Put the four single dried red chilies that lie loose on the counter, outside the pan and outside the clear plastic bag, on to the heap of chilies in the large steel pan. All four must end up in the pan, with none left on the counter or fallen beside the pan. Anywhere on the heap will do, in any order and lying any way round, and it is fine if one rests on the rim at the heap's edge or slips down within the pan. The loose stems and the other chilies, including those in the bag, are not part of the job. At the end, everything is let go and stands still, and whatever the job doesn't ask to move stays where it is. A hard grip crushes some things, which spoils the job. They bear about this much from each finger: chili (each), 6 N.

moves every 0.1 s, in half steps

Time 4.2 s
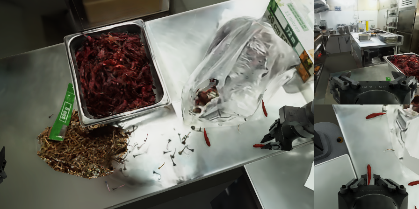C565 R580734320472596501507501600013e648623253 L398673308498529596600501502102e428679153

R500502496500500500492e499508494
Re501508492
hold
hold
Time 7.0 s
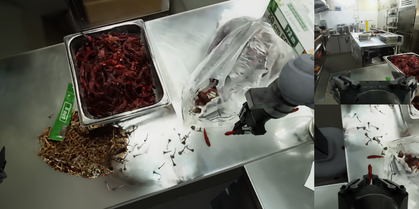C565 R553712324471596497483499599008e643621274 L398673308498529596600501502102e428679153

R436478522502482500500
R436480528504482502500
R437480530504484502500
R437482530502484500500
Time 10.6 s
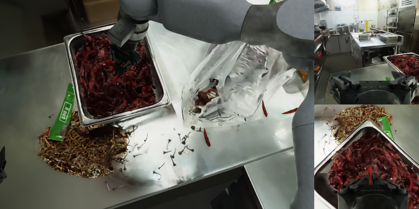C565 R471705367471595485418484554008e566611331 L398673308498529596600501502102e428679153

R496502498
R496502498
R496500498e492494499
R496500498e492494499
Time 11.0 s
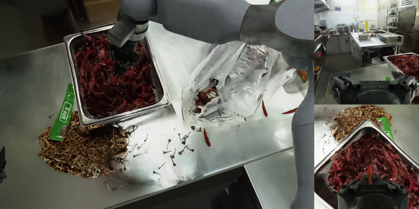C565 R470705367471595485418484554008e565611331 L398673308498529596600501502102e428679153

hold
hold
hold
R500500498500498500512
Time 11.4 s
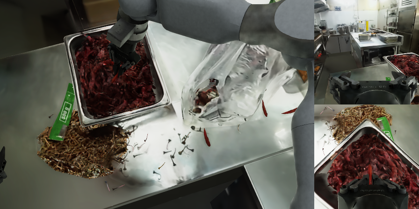C565 R470705367471595485417483554009e565611331 L398673308498529596600501502102e428679153

R500500498500498500512
R500500500500500500509
hold
hold
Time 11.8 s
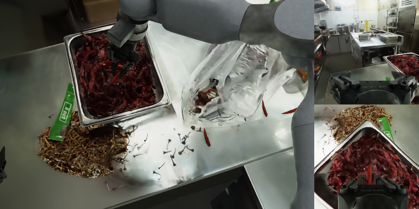C565 R470705367471595485417483554019e565610331 L398673308498529596600501502102e428679153

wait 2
R515494493502496498500
R529488485502492498500
R546488474504486496500
R557490466506482495500
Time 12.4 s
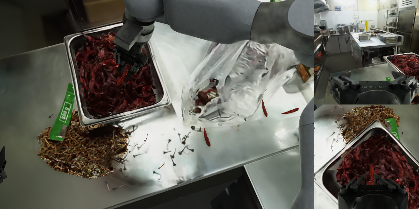C565 R477703364475596485413484547020e571607330 L398673308498529596600501502102e428679153

R560492458506482495500
R560494458506482495500
R558496456504480496500
R558498458504482496500
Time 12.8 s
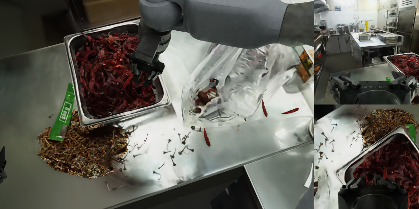C565 R489702356480597486407486535020e582603327 L398673308498529596600501502102e428679153

R561500460503482494500e544474482
R560500458503482494500e544474480
R561502460506482495500
R560506458504482496500
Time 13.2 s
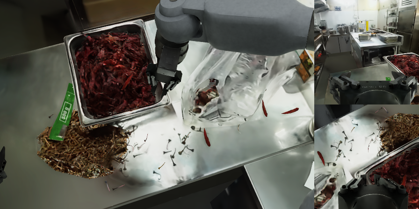C565 R502703348486598487403489522020e591600323 L398673308498529596600501502102e428679153

R560512458502482496500
R559516460504482496500
R557522464503482494500
R555528465501480494500
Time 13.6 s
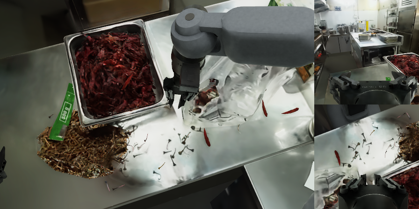C565 R514707341492599488401493509020e599600320 L398673308498529596600501502102e428679153

R555534469502482496500
R555536469502482496500
R553538467499482494500
R551538467499482494500
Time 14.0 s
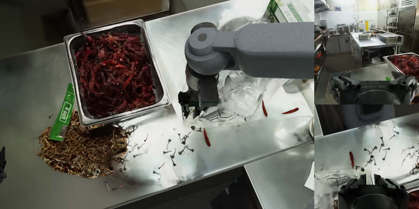C565 R525714336497599489400497495020e606602317 L398673308498529596600501502102e428679153

R530524479500490498500
R526520479500492498500
R532522481502488498500
R534524477500490496500
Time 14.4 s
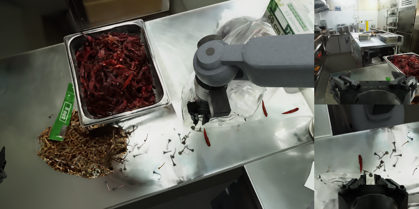C565 R532719332500599489401499488020e609604315 L398673308498529596600501502102e428679153

R519514484498494498500
R513512489498494498500
R515514491500494498500
R515516489
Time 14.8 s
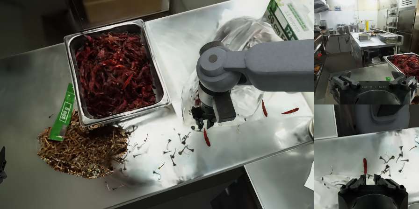C565 R535721330502599489401500484020e611605314 L398673308498529596600501502102e428679153

R511512491500496500500
R509510493
R507508493500496500500
R509506493
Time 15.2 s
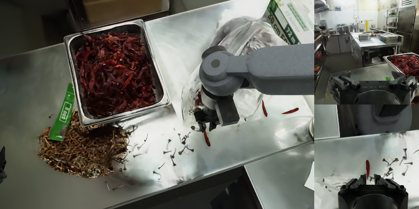C565 R537723329503599489402501481020e612606313 L398673308498529596600501502102e428679153

R507506493500496498500
R507508493
R505506493
R504504496
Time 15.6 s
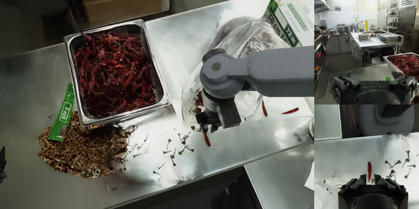C565 R538724328504599489402502480020e612606313 L398673308498529596600501502102e428679153

hold
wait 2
R500514498
R500528496
R502536496
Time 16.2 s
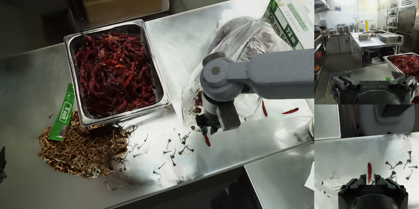C565 R538728328503599489402501479020e612608314 L398673308498529596600501502102e428679153

R500536496
R500530496
R502522498
R500514500
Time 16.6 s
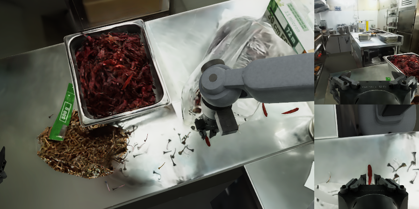C565 R538733327504599489402501480020e611610315 L398673308498529596600501502102e428679153

R500508500
R500504502500500500490
R500502502500500500490
R500500502500500500493
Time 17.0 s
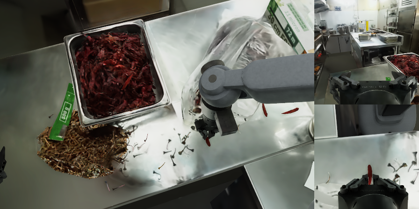C565 R538734327504599489402501480011e611611315 L398673308498529596600501502102e428679153

hold
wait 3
R498486500
R496474500
R483440510
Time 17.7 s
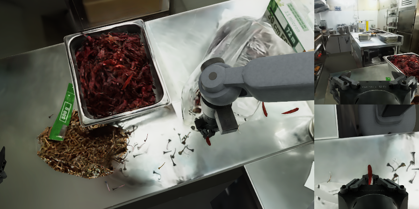C565 R538730327504599488402502480011e611609315 L398673308498529596600501502102e428679153

R471414517
R476440518
R491480509
hold
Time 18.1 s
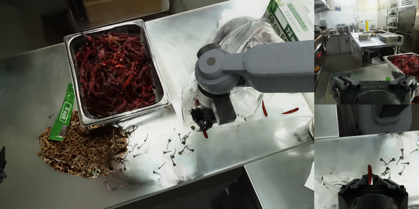C565 R535721329504599489402501480011e610605315 L398673308498529596600501502102e428679153

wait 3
R489488507500506502500
R477478514502514502500
R461466530506520501500
R449460533506524503500
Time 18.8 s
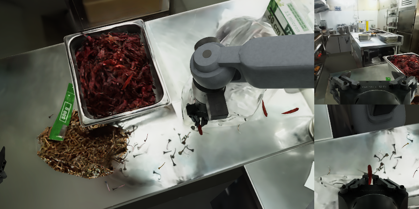C565 R529716332501599490400500491011e607603316 L398673308498529596600501502102e428679153

R445458537506524503500
R447460537504524504500
R445460537504526504500
R445460539504526504500
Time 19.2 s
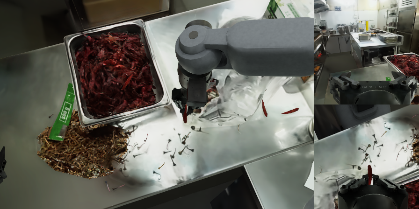C565 R519708338497600492401498511011e601599319 L398673308498529596600501502102e428679153

R443462540504524504500
R443466540506526503500
R444470541504526504500
R442472542503526506500e453478512
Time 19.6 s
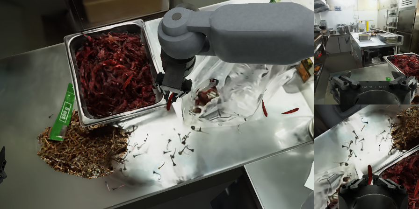C565 R507702345494600495405495529011e592597322 L398673308498529596600501502102e428679153

R440480546505526506500e451480513
R444484547504526504500
R442488546502526504500
R440490546503526506500
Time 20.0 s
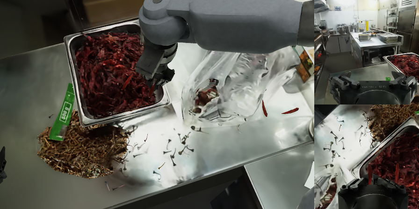C565 R496699354490599499412492547011e583595324 L398673308498529596600501502102e428679153

R438494544503526506500
R440498546503526506500
R440500546501526506500
R440500544501526506500
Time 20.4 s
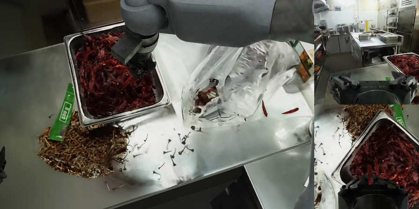C565 R484698363486599502423488563011e573597327 L398673308498529596600501502102e428679153

R462500528500514504500
R468502523500512504500
R464506527500516504500
R462506526500516504500
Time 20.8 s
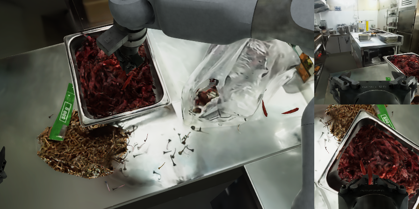C565 R477699368484599504431486571011e567600328 L398673308498529596600501502102e428679153

R477504516500510504500
R481504514500508502500
R481508512500508502500
R481508512500508502500
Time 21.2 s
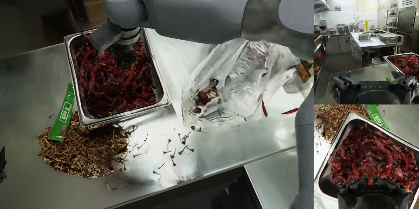C565 R473700371483598505436485575011e563602329 L398673308498529596600501502102e428679153

R485508509500506502500
R487506509500506502500
R489504507
R489504507500504502500
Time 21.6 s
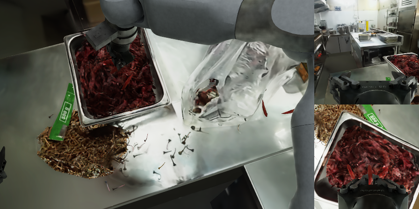C565 R471701372482598506438484577011e561603329 L398673308498529596600501502102e428679153

R488504505
R490504505500504502500
R490502505
R494502503
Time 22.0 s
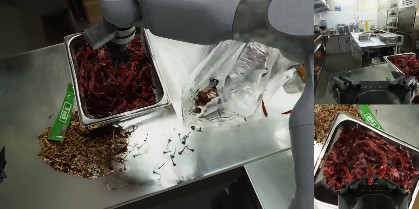C565 R470701373481598506440483578011e560604330 L398673308498529596600501502102e428679153

R496502500
hold
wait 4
R500500500500502500509
R500500500500502500509
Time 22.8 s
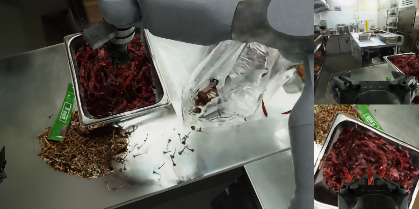C565 R469702373481598507441483579015e560604330 L398673308498529596600501502102e428679153

R500500498500500500507
hold
hold
hold
